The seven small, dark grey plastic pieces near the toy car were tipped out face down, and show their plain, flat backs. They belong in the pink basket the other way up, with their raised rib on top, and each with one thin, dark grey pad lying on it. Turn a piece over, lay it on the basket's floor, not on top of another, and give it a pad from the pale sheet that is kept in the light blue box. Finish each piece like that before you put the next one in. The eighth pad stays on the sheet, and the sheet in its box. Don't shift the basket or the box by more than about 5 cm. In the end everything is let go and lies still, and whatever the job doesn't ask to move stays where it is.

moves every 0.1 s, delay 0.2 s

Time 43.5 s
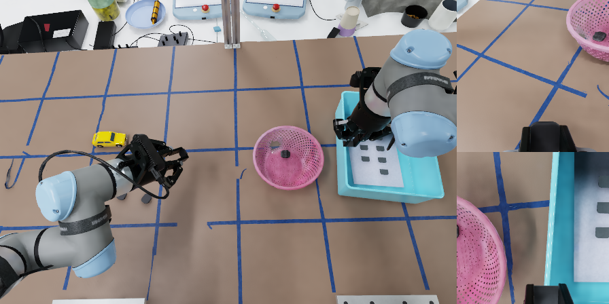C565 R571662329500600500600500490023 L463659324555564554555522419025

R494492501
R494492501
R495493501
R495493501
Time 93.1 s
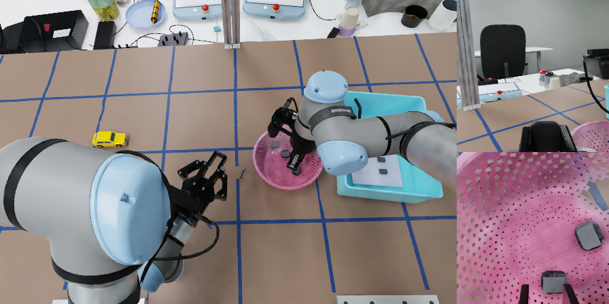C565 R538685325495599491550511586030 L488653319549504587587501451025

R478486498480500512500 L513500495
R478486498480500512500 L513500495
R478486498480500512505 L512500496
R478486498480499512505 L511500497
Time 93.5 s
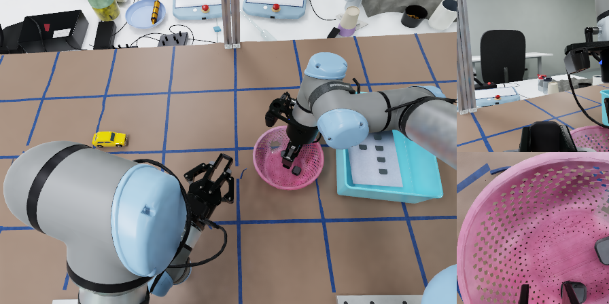C565 R533681324486596475548529583030 L492653317548501588588500452025

R478487498480499512506 L510500498
R478487498479499512506 L509500498
R478487499479500512505 L509500499
R478486499479500511500 L508499499
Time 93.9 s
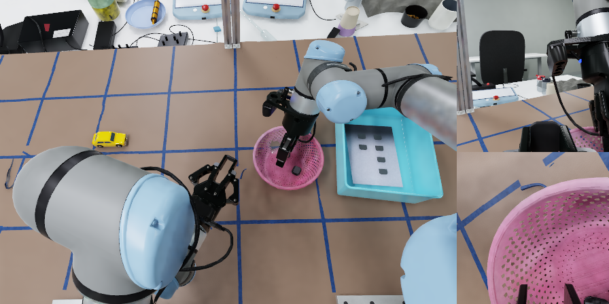C565 R528678324477588459544547577034 L494653317548501588588500452025

R478486499479500511500 L508499500
R478486499479500511500 L507499501
R479486499480500512500 L507499501
R479486499480500512500 L506499502
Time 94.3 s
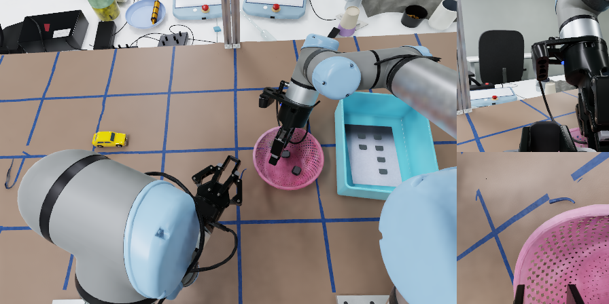C565 R522675324469577445539563567037 L496654316548501588588500452025

R479486499480500512500 L506499502
R478486499479500512500 L505499502
R478486499479500512506 L504499502
R478486499479500512506 L504499502
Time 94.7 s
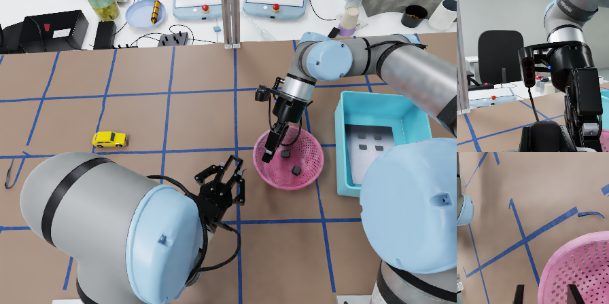C565 R517672323462564433532577555038 L498654317548501588588500452025

R478486499479500512507 L504499503
R478485499480500512507 L503499503
R478485499480500511505 L503499503
R479484499480500511500 L503499503
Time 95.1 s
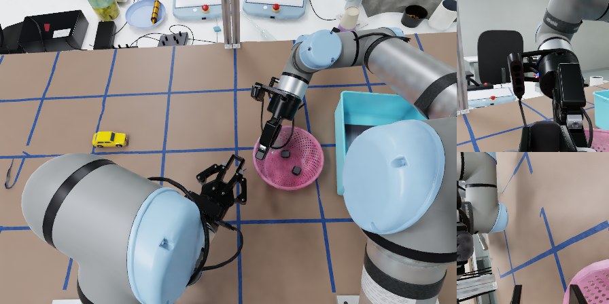C565 R512669323457547423523588540043 L499654317548501588588500452025

R484488499484500509500 L502499503
R486487499485500508500 L502499503
R487488499486500508500 L501499503
R488488499487500507500 L501499502
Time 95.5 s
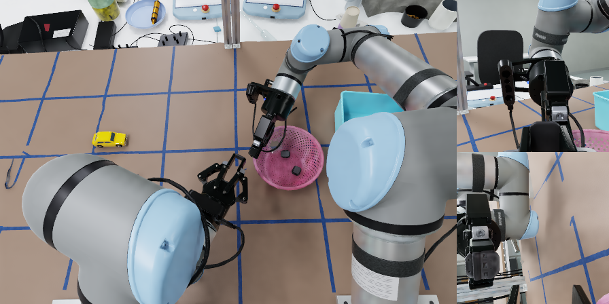C565 R507665323454530417515595526046 L499654318548501588588500452025

R489487499488500507500 L501499502
R491487499489500507500 L501499502
R492488498490500506500 L501499502
R493489498491500506500 L501499502
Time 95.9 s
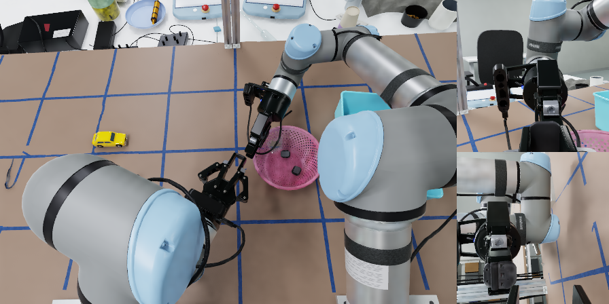C565 R504663323452518414509598515046 L499654318548501588588500452025

R494489498492500505500 L501499502
R495490498493500504500 L501500502
R496490499495500503500
R497491499496500502500
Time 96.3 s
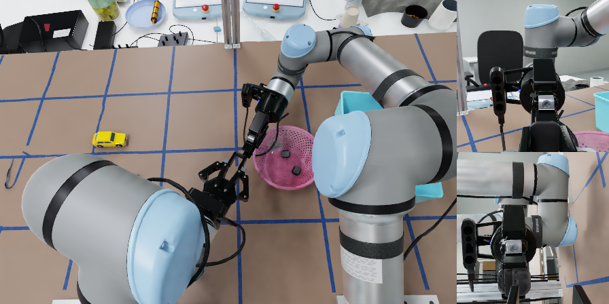C565 R503660322452509413504600507046 L500653319548501588588500452025

R497492499496500502500 L501500501
R498493499497500502500
R498494499497500502500
R498494499
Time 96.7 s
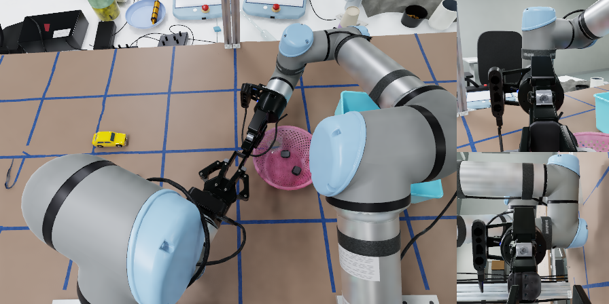C565 R502658322452504413502600504046 L500653319548501588588500452025

R499495499
R499495499
R499495499 L500500501
R499495499
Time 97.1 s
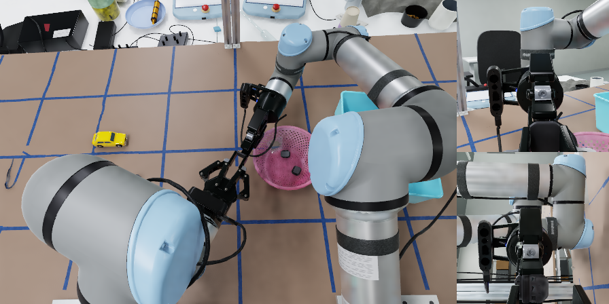C565 R501657322452502413501600502046 L500653319548501588588500452025

R499495499
R499494499499500501500
R499494499
R499493499
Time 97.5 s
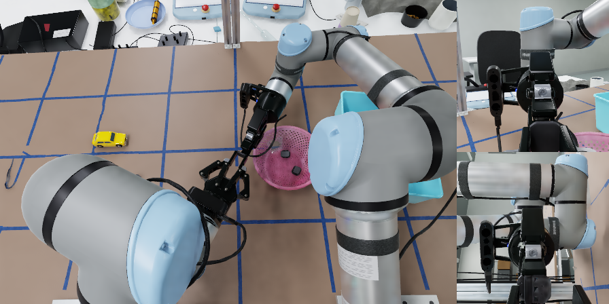C565 R501656322452501413501600501046 L500653319548501588588500452025

R499494499
R499494499 L501500501
R499495499
R499495499
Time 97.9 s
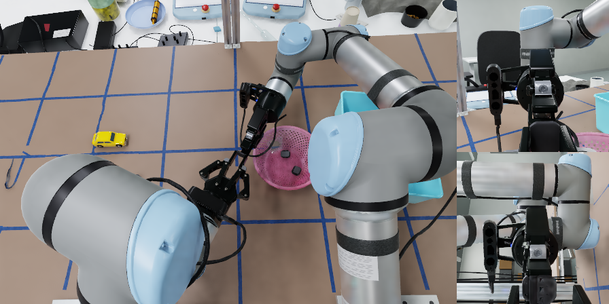C565 R501655321452500413501600500046 L500653319548501588588500452025

R500496500
R500497500
R500498500
hold
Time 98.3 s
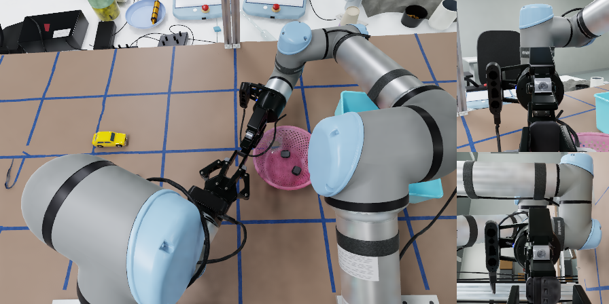C565 R501654321452500412500600500046 L500653320548501588588500452025

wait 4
R498500497 L501500503
R496500493 L503500507
R496500493499500500460 L503500507
R497501494499500500460 L503500505
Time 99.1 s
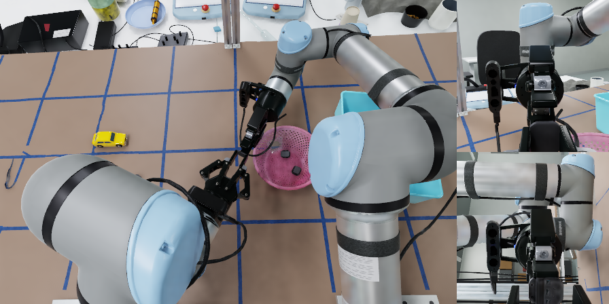C565 R501653321451500413500600500046 L501653320548501588588500452025

R498501496500500500460 L502500503
R499501498 L501501502
R499501499500500500463
R499500499500500500471
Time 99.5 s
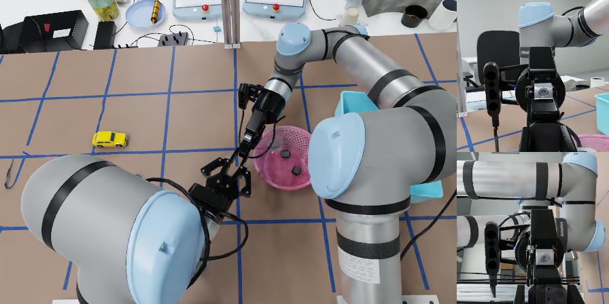C565 R500654320451500413500600500033 L501653321548501588588500452025

R499500499500500500471
R499500499500500500471
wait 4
L500501501500501500517
L500501501500501500517
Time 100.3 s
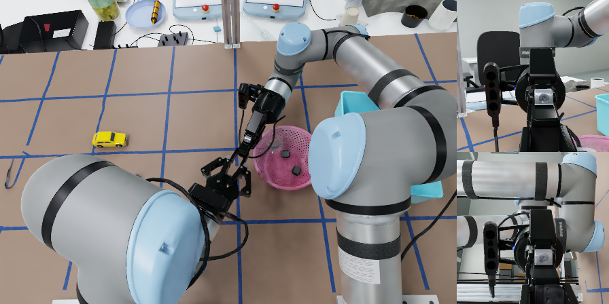C565 R500654320451501413500600501030 L501653321548500588588500452025

L500501501500501500517
L500501500500500500517
L500501500500500500513
hold
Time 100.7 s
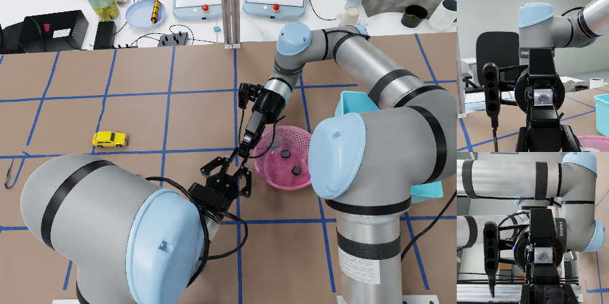C565 R500654320451500413500600501030 L501653321549500587587500451036

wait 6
R503501505 L497500495
R506501510 L494501490
R510505513 L489502487
R513509515502500499490 L486504486
R515513514506500497490 L483505487498500501500
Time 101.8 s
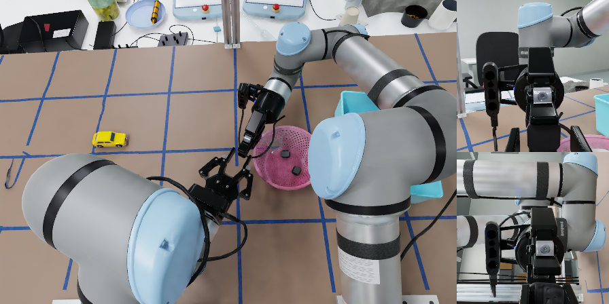C565 R500653320451500413500600500030 L501653320549500587587500451042

R515515513509500494490 L481507489
R515518511514500491490 L479508491496500502500
R515518510518501489490 L478509493494500503500
R515519509521501488490 L478510494492500504500
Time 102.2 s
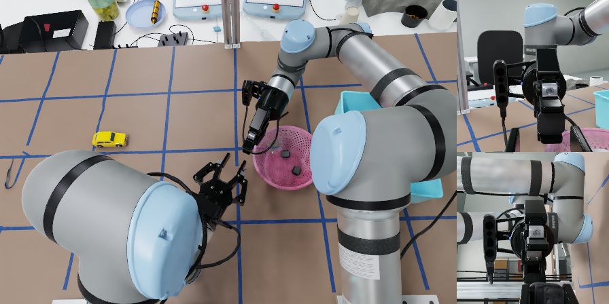C565 R503656323452505413502600504030 L497654317549501587587500451042

R516520509523501487490 L478510495491500505500
R516520508524501486490 L478510496490500506500
R516521508525501486490 L478510496488500507500
R516520508525501486490 L478510497487500507500
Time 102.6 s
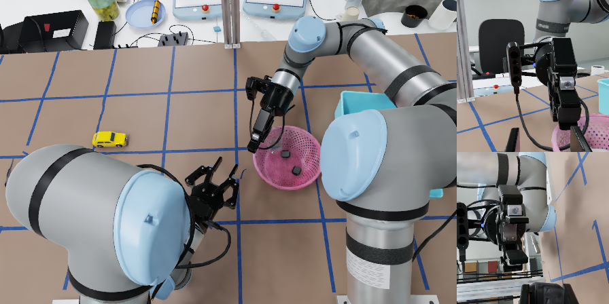C565 R507661325453523415512597520030 L492657316548508587587500451042

R515520509525501486490 L477511497487500507500
R515520509525501486490 L477511497486500507500
R515520509525501486490 L477511497486500507500
R515520509525501486490 L477511497486500508500
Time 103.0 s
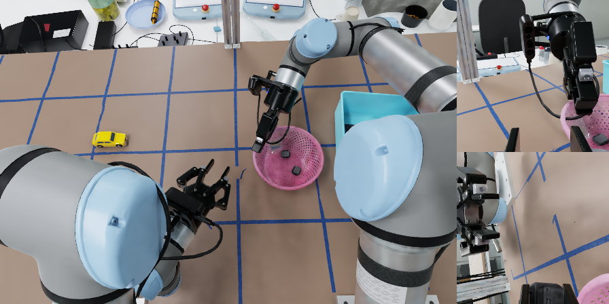C565 R510666327456546422523589539030 L486659315548519586587500452042

R515520509525501486490 L478511497486500508500
R515520509525501485490 L478511497486500508500
R515520509525501485490 L478511497486501507500
R515519509525501485490 L477511497486501507500
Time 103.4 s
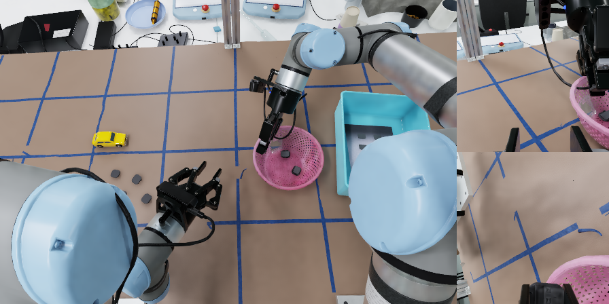C565 R514671329463565434533576556030 L481662315546532583588500452042

R515519509525501486490 L477511497486501507500
R515519509525501486490 L477511496486500507500
R515519509525501486490 L477511496486500508500
R515519508525501486490 L478511496486500508500
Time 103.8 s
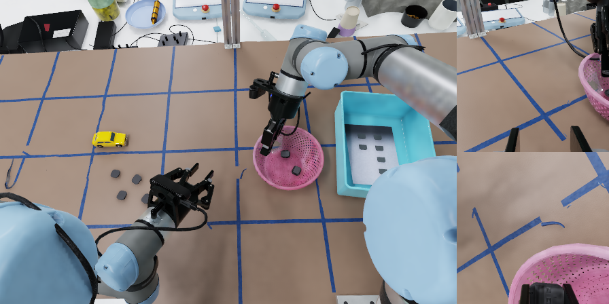C565 R518675331472582450542558570030 L476665315544544578587500451042

R515519508525501486490 L478511496486500508500
R514520508525501486490 L478511496486500508500
R513519508525501486490 L478511496487500507500
R509515506519501489490 L483508497490500505500
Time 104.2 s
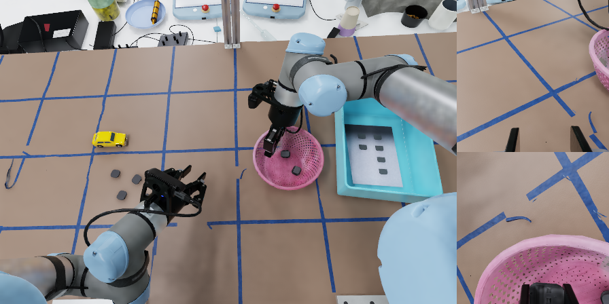C565 R521680332482593468548537580030 L470667314540556572587500451042

R508514505517501490490 L483507498491500505500
R507514505516501491490 L485507498491500505500
R506513504514501492490 L486506498492500505500
R505513504512500494490 L486506498492500505500
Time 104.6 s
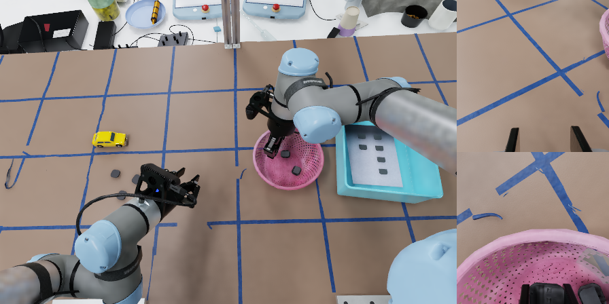C565 R524685334492598485551517584030 L466670313537565567587500451042

R504512503510500495490 L486506499492500504500
R504512503508500496490 L487506499492500504500
R503511503506500497490 L488505499493500504500
R502510502504500498490 L489504499493500504500
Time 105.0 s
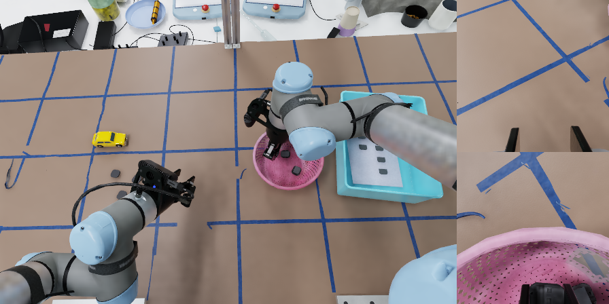C565 R525688335497600495552506585030 L462671313534571562587500451042

R502510501503500498490 L490504499494500503500
R501510501 L491503499495500503500
R501510501 L492503499495500503500
R501509501 L492503499496500502500
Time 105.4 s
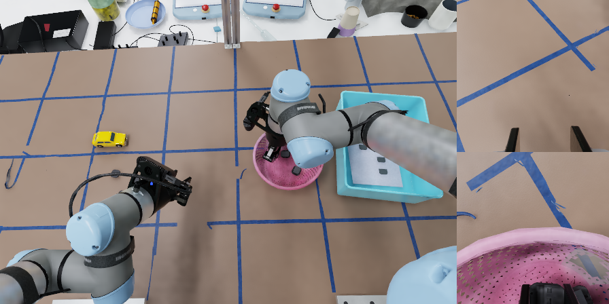C565 R525690335499600499552501585030 L460673313532575558587500451042

R501508501 L493503499496500502500
R501507500 L494502500497500502500
R501507500 L495502500497500502500
R501506500 L495501500497500502500
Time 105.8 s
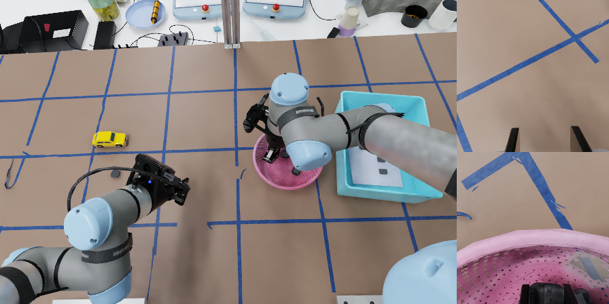C565 R526692335500600500552500585030 L458674312531578555587500451042

R501506500 L495501500
R500506501 L495501500
R500505501 L495501500498500501500
R500505501 L496501500
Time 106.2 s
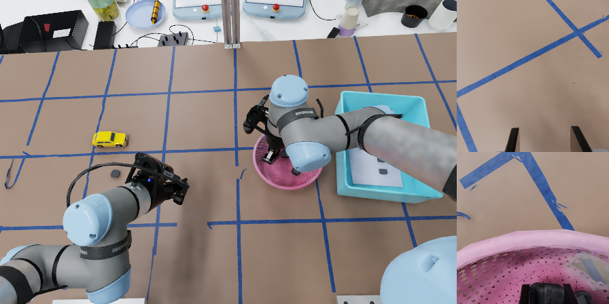C565 R526693335500600500552500585030 L457674312529580553587500451042

R500505501 L496502500498500501500
R501505500 L496502499497500501500
R501506500 L496502499497500501500
R501506500 L495501499497500502500
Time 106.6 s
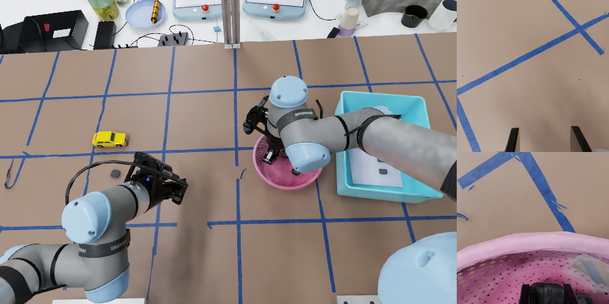C565 R526694335500600500552500585030 L456675312529581552587500451042

R501506500 L495501500
R501505501 L496501500
R501504501 L497500500
R500503501 L498500500
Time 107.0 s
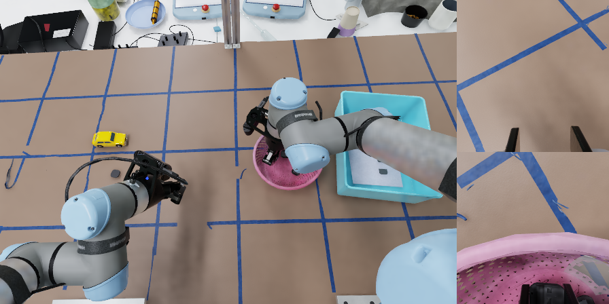C565 R526695335500600500552500585030 L455675312528582550587500451042

R501502501
hold
hold
hold
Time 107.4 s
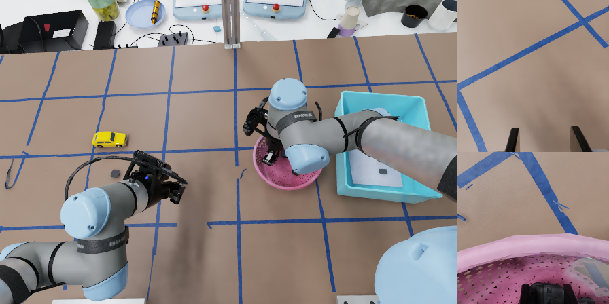C565 R526696335500600500552500585030 L454675312527583549587500451042

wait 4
R500500500 L495503499496500502500
R500501499 L489505499493500504500
R500502499 L484508498490500505500
R500503499 L481509498488500506500
R500504499 L479510497487500507500
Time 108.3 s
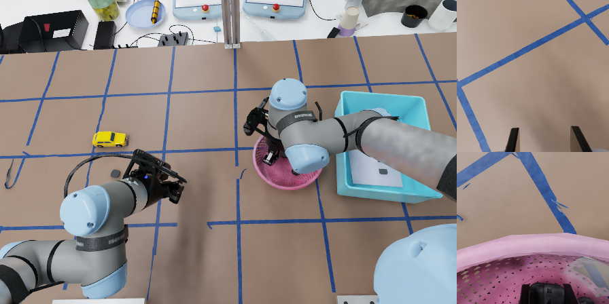C565 R526696335500600500552500585030 L453676312526584547587500451042

R500504499 L478510497486500507500
R500505499 L478511497486500508500
R500505499 L478511497486500508500
R500505499 L478511497486501508500
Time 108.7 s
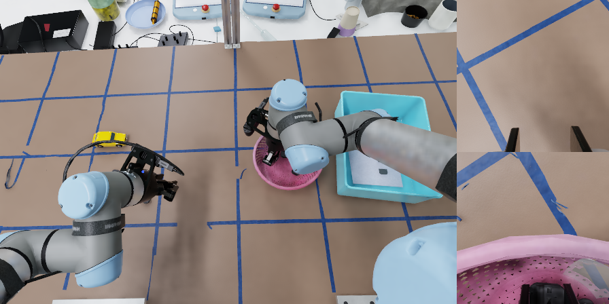C565 R526697335500600500552500585030 L449678311521590538587500451042

R500505498 L478512496486501508500
R500504498 L478513496486501507500
R500504498 L479514496486500507500
R500504499 L480514496486500507500
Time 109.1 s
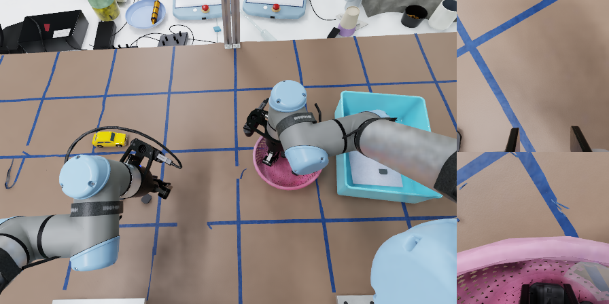C565 R526698335500600500552500585030 L443681311515595527587500451042

R500504499 L480514496487500507500
R500504499500500500514 L482514497488500507500
R500503499500500500505 L483514497488500507500
R500502499500500500505 L485513497490500506500
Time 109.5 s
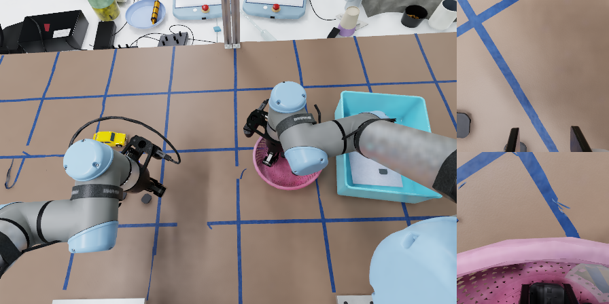C565 R526698335500600500552500585030 L438684310509598516587500450042

R500501499500500500505 L486513497491500505500
R500495499 L488512497492500504500
R500489499500500500495 L489512497494500503500
R501484499 L489511498495500503500
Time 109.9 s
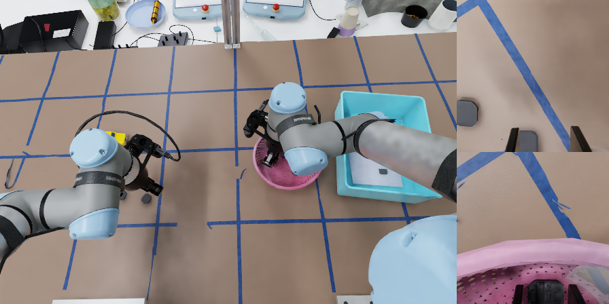C565 R526699335500600500552500585036 L434687309504600508587500451042

R502479500 L490510498496500502500
R505477501 L491510498496500502500
R507476501500501500500 L492509498497500502500
R510476502500502500500 L493509498
